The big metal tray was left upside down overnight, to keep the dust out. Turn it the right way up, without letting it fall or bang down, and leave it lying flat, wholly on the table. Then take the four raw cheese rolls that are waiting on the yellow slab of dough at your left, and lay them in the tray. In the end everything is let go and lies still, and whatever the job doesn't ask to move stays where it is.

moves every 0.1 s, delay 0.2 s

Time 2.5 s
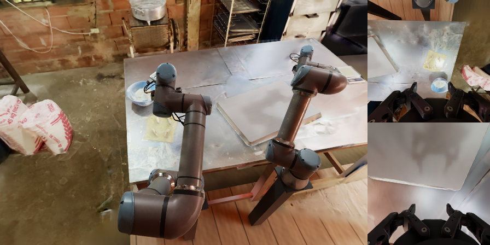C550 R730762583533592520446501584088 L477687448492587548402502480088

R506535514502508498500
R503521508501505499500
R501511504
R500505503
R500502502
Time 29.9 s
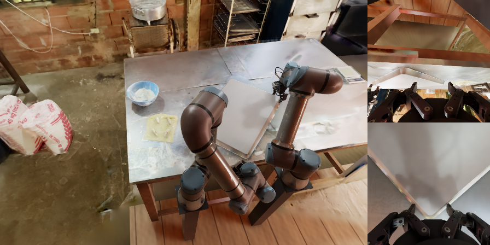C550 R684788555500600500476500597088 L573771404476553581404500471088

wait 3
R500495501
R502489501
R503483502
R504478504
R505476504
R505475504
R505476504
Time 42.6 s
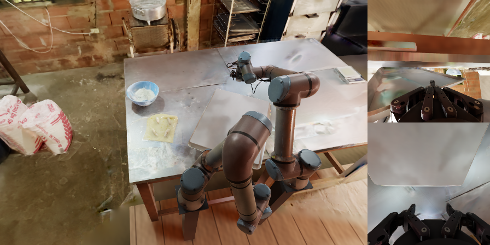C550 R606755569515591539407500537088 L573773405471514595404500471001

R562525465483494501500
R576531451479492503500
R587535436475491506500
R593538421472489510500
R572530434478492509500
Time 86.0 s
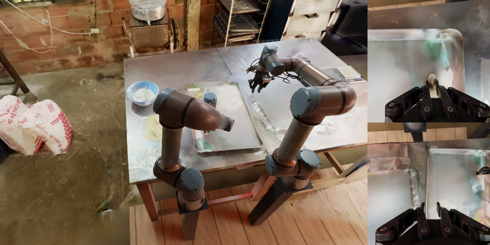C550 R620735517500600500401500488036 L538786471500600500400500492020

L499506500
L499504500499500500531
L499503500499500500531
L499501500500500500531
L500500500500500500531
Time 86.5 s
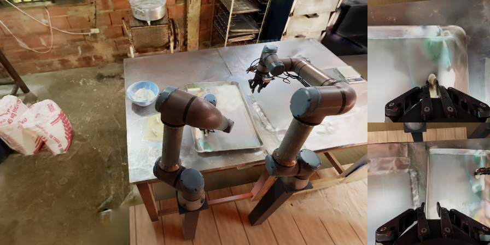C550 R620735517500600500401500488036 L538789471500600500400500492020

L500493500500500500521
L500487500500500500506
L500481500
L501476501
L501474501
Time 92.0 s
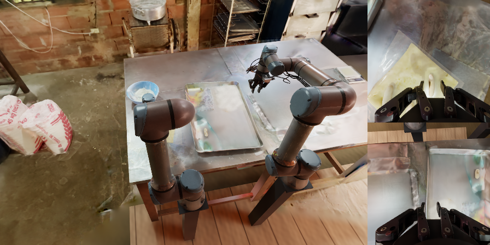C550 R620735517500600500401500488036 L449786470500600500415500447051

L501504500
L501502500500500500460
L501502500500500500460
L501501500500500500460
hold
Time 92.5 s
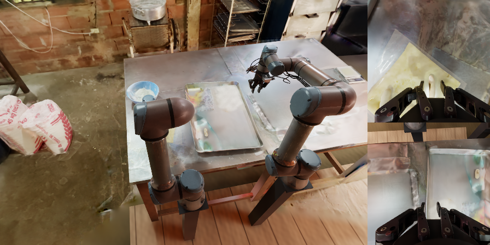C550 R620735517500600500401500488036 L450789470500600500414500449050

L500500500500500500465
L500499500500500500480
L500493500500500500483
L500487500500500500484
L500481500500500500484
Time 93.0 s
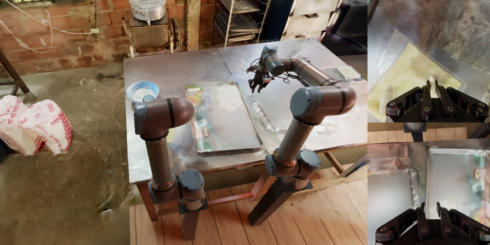C550 R620735517500600500401500488036 L450789470500600500414500449017

L499476501
L499475501
L499474501
L499473501
L499473501
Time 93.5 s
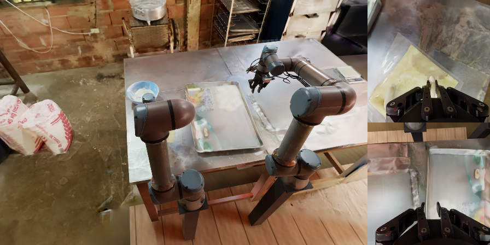C550 R620735517500600500401500488036 L450784469500600500414500449016

L499478501
L499484501
L499490501
L499493501
L499496501
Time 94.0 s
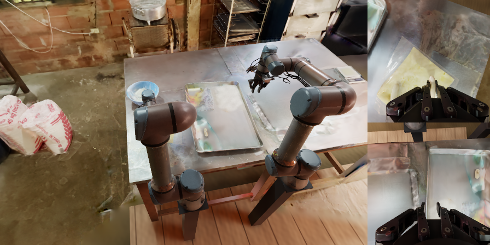C550 R620735517500600500401500488036 L450778469500600500414500449016

L499497501
hold
hold
hold
hold
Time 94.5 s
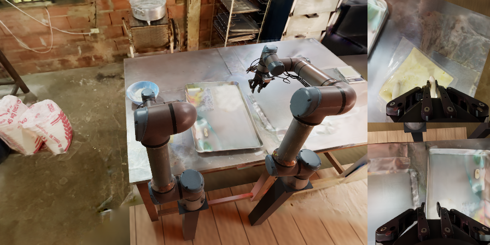C550 R620735517500600500401500488036 L450776470500600500414500449016

hold
L508501506500501500490
L530501522500505500490
L564500543500511500490
L605501562500518500490
L594501553499516500490
L623501558499519500490
L595501541499515500490
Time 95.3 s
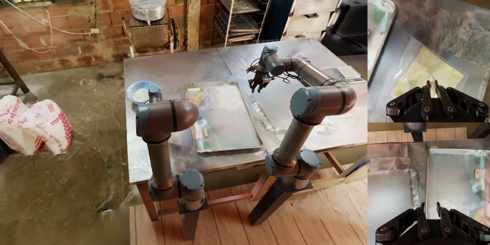C550 R620735517500600500401500488036 L462776478500600500410500456016

L624502542500518500490
L596502529500514500490
L623502528500518500490
L637502522500519500490
L613502515499516500490
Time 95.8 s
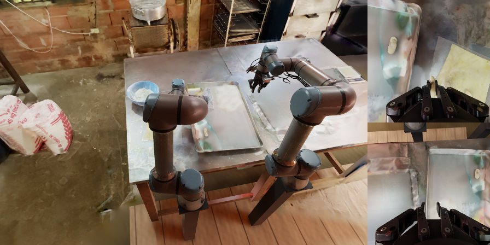C550 R620735517500600500401500488036 L495776492500600500404500472016

L612502509499515500490
L589502503499512500490
L563502500500508500490
L540502499500505500490
L522502499
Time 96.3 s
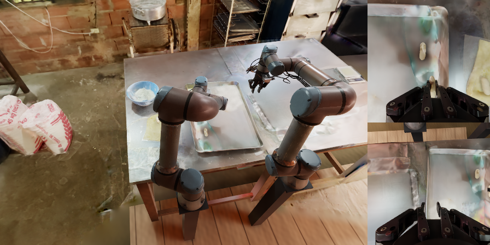C550 R620735517500600500401500488036 L528776497500600500401500489016

L511502499
L506502499
L503501500
L502501500
hold
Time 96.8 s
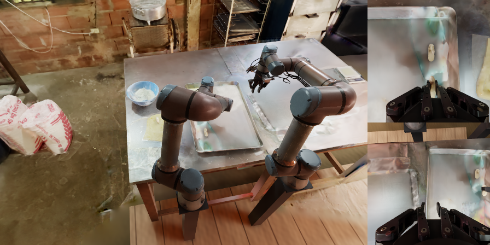C550 R620735517500600500401500488036 L536776497500600500400500492016

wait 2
L499506499
L499512499
L499518500
L499522499
L499524499
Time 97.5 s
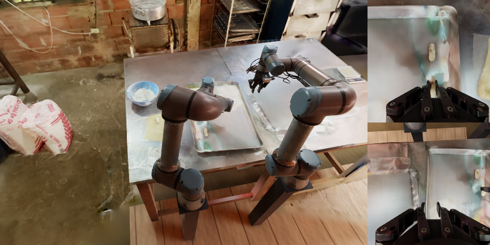C550 R620735517500600500401500488036 L536778497500600500400500492016

L499525499
L499525499
L499525499
L499519499
L499513499
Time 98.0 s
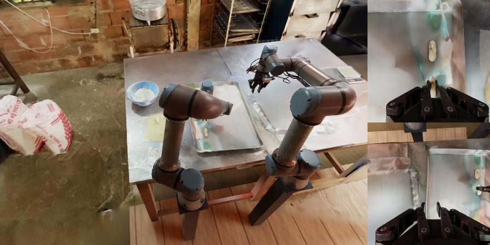C550 R620735517500600500401500488036 L536785497500600500400500492016

L499508499
L499505500
L499503500500500500534
L499501500500500500534
L499500500500500500534
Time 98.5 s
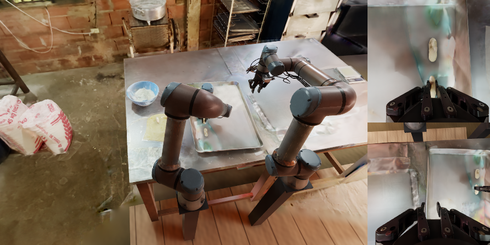C550 R620735517500600500401500488036 L536789497500600500400500492016

L500499500500500500534
L500493500500500500523
L500487500500500500509
L500481500
L501475501
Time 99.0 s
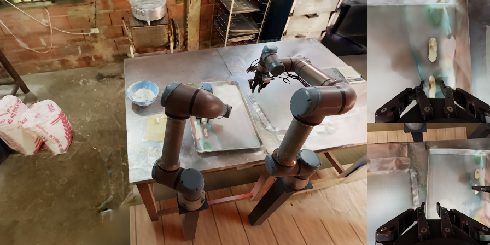C550 R620735517500600500401500488036 L536789497500600500400500492050

L501473501
L501473501
L501472501
L501472501
L501477502
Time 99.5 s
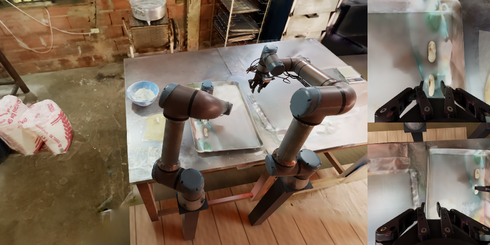C550 R620735517500600500401500488036 L536783497500600500400500492051

L501483501
L501489501
L501493501
L501495501
L501496501
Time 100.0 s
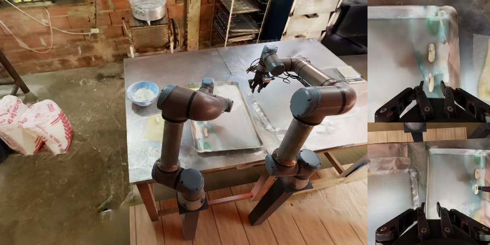C550 R620735517500600500401500488036 L536778497500600500400500492051

L501497501
L501498501
hold
hold
hold
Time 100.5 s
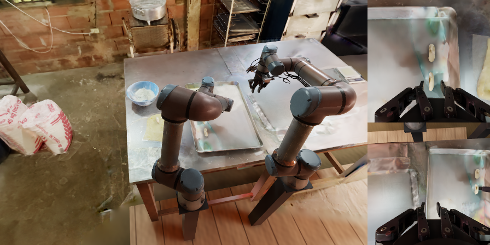C550 R620735517500600500401500488036 L536777497500600500400500492051

L486501503500499500500
L450501508500496500500
L401502512500491500500
L353502510500486500500
L372502506499488500500
L354503496499486500500
L393503493499490500500
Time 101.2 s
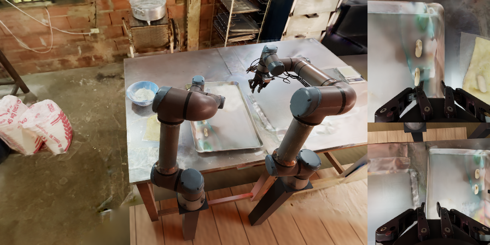C550 R620735517500600500401500488036 L517776500500600501401500486051

L388503486499489500500
L406503484500491500500
L430503487500493500500
L454503490500496500500
L475502494
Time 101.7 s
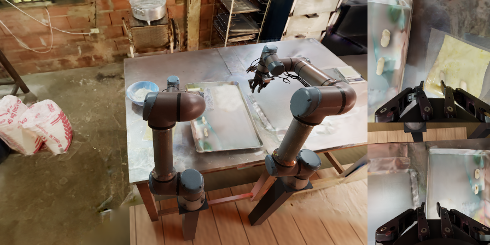C550 R620735517500600500401500488036 L482776498500600500403500474051

L487502497
L494502498
L497502499
L498502499
L499502499
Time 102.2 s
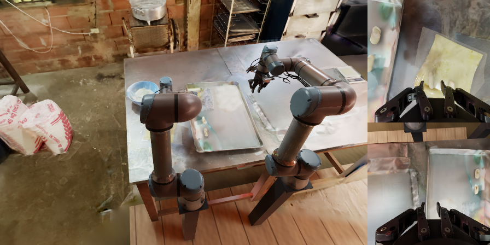C550 R620735517500600500401500488036 L473777496500600500404500472051

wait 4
L501506500
L501512501
L501517501
L501521501
L501523501
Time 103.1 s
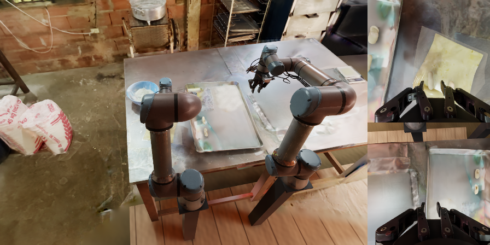C550 R620735517500600500401500488036 L472778496500600500404500472051

L501524501
L500524502
L500522502
L500516501
L500511501
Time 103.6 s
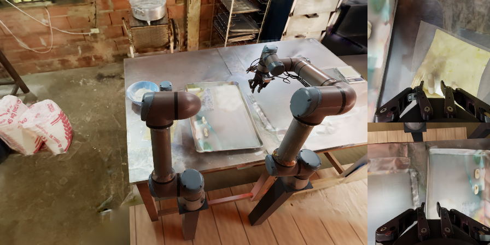C550 R620735517500600500401500488036 L473785496500600500404500472051

L500506500
L500503500
L500502500500500500460
L500501500500500500460
L500501500500500500460
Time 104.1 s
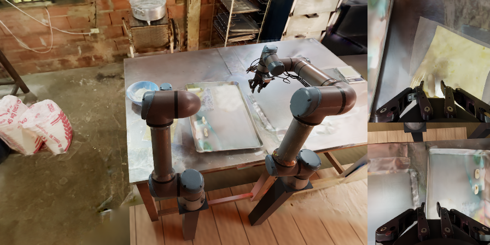C550 R620735517500600500401500488036 L473789496500600500404500472051

hold
L500500500500500500465
L500500500500500500480
L500494500500500500482
L500488500500500500482
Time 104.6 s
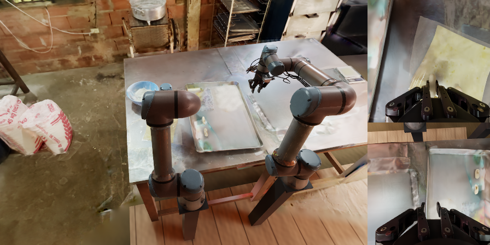C550 R620735517500600500401500488036 L473789496500600500404500472019

L500482500500500500483
L500476502
L500474502
L500473502
L500472501
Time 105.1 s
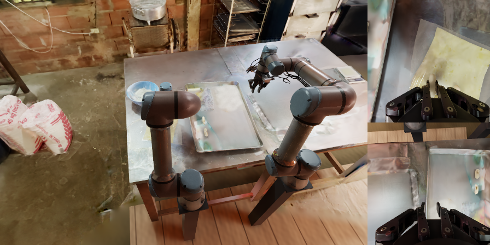C550 R620735517500600500401500488036 L473786496500600500404500472018

L500472501
L500477501
L500483501
L500489501
L500493501
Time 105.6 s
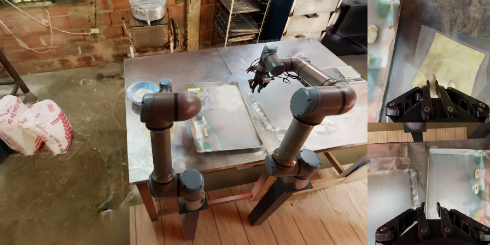C550 R620735517500600500401500488036 L473779496500600500404500472018

L500495501
L500497501
L500498501
hold
hold
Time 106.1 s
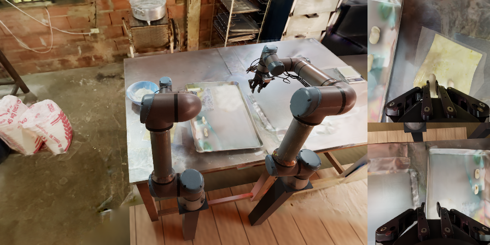C550 R620735517500600500401500488036 L473777496500600500404500472018

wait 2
L516501511500501500490
L557500537500506500490
L613500565500512500490
L606501559499511500490
L646502567499515500490
L614502548499511500490
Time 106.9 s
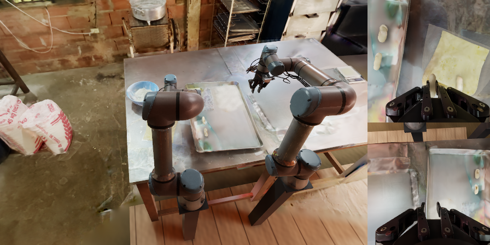C550 R620735517500600500401500488036 L484776504500600501403500476018

L635503545499513500490
L602503530500509500490
L594504523500508500490
L564504514500506500490
L541503508499504500490
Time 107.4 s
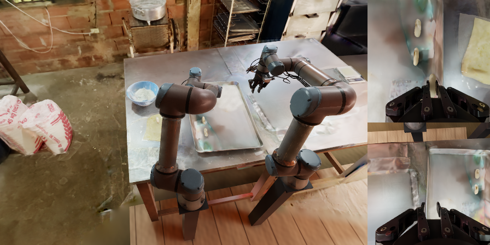C550 R620735517500600500401500488036 L521776520500600500401500488018

L523503504
L512503501
L506502500
L503502500
L502502500
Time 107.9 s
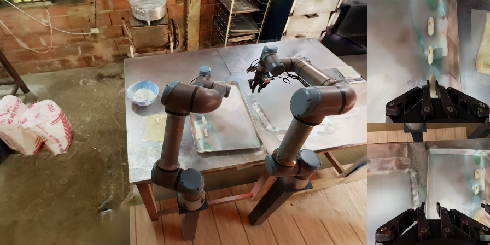C550 R620735517500600500401500488036 L533776523500600500400500492018

hold
hold
hold
hold
L499506500
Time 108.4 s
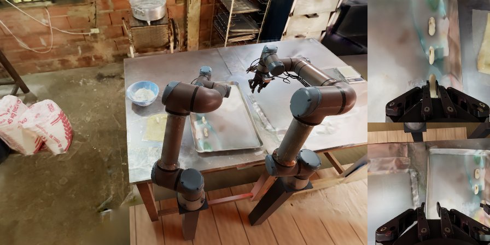C550 R620735517500600500401500488036 L534777523500600499400500493018

L499512500
L499517500
L499522499
L499524499
L499525499
L499525499
L499525499
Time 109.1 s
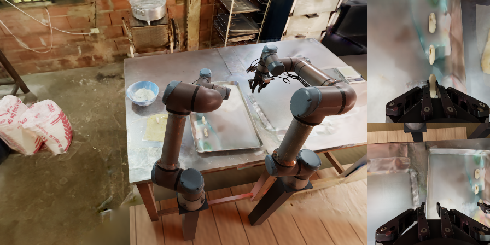C550 R620735517500600500401500488036 L534782523500600499400500493018

L499519499
L499513499
L499508500
L499505500
L499503500500500500532
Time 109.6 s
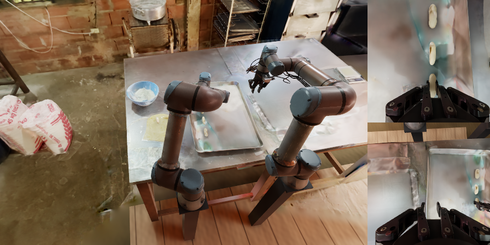C550 R620735517500600500401500488036 L534788523500600499400500493018

L499501500500500500532
L499500500500500500532
L499499500500500500532
L500493500500500500522
L500487500500500500507
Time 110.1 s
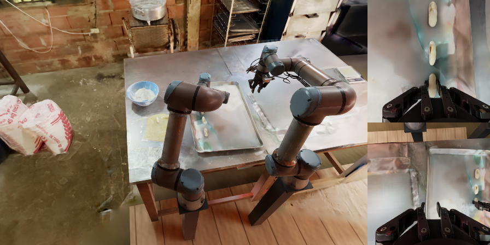C550 R620735517500600500401500488036 L534789523500600499400500492036

L500481500
L501475501
L501472501
L501472501
L501471501
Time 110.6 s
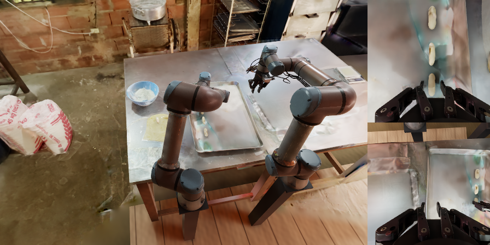C550 R620735517500600500401500488036 L534786522500600499400500492050

L501471501
L501476501
L501482501
L501488502
L501492502
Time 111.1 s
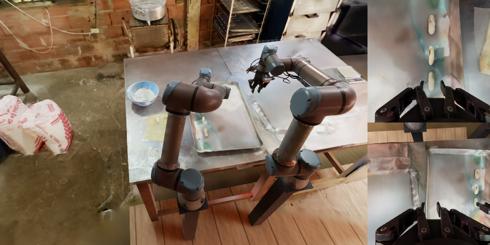C550 R620735517500600500401500488036 L534779522500600499400500492050

L501494502
L501496501
L500498501
L500499500
hold
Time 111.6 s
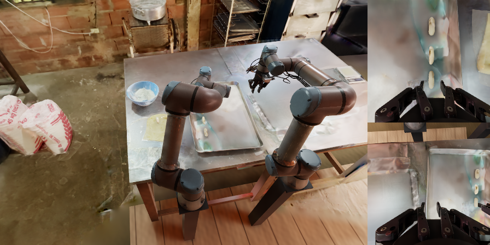C550 R620735517500600500401500488036 L534777523500600499400500492050

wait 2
L488501499500499500500
L455501498500498500500
L408501493500496501500
L360501482500494500500
L377501483500495501500
L353501468500494500500
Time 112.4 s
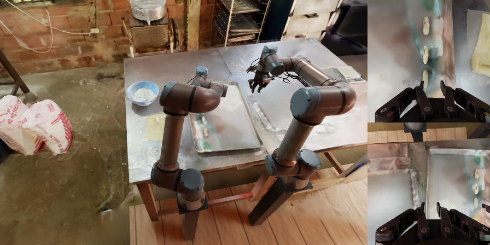C550 R620735517500600500401500488036 L524777522500600500400500491050

L391501473500495500500
L371502458500494500500
L403501466500496500500
L389502453500495500500
L391502448500495500500
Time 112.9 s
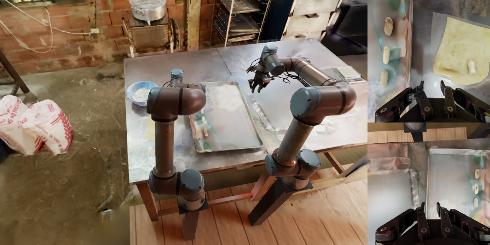C550 R620735517500600500401500488036 L485777515500600500401500485050

L405502450500495500500
L431501462500497500500
L458501475
L478501486
L489501493
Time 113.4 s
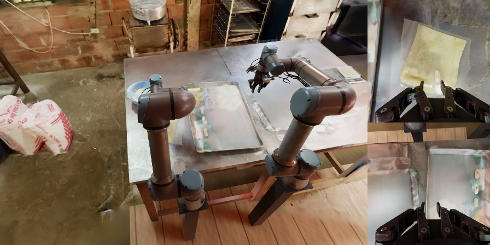C550 R620735517500600500401500488036 L456777502500600500402500480050

L495501496
L498500498
hold
hold
hold
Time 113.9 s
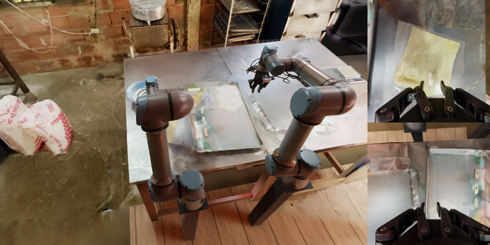C550 R620735517500600500401500488036 L451777499500600500402500480050

L502500501
L502500501
hold
hold
hold
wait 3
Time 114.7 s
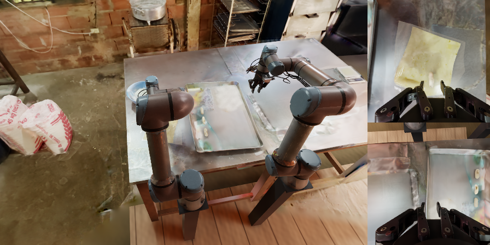C550 R620735517500600500401500488036 L452777499500600500402500480050

L500506500500499500500
L500512499
L500518499500497500500
L501524498500497500500
L501526497500496500500
L502527497500497500500
L502527497499497500500
L502525497
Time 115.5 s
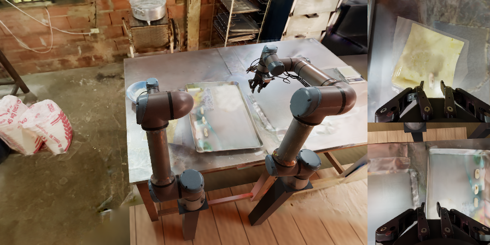C550 R620735517500600500401500488036 L452782499500600500403500477050

L502519498
L501513498
L501509498
L500506498
L500504499500499500460
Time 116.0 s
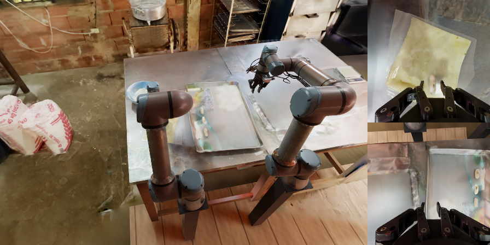C550 R620735517500600500401500488036 L452787499500600500403500475050

L500503499500499500460
L500501500500499500460
hold
L500499500500500500465
L500499500500500500480
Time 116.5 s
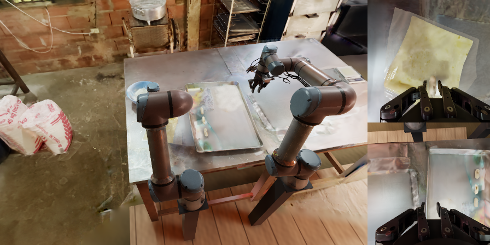C550 R620735517500600500401500488036 L453789498500600500403500474028

L500493500500500500483
L500487500500500500483
L500481500500500500483
L500475502
L500474502
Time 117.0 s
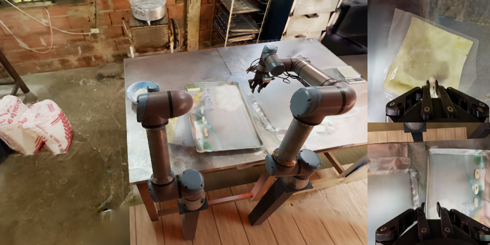C550 R620735517500600500401500488036 L453789498500600499403500474018

L500473502
L500473501
L500472501
L500477501
L500483501
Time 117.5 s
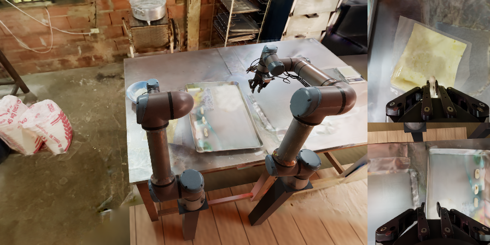C550 R620735517500600500401500488036 L453782498500600499403500474017

L500489501
L500493501
L500495501
L500497502
L500498501
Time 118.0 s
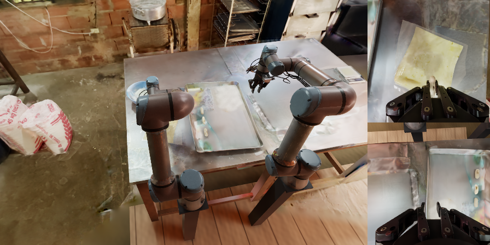C550 R620735517500600500401500488036 L453777498500600499403500474017

hold
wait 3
L507501510500501500490
L529499535500503500490
L564498569500506500490
L606499600500508500490
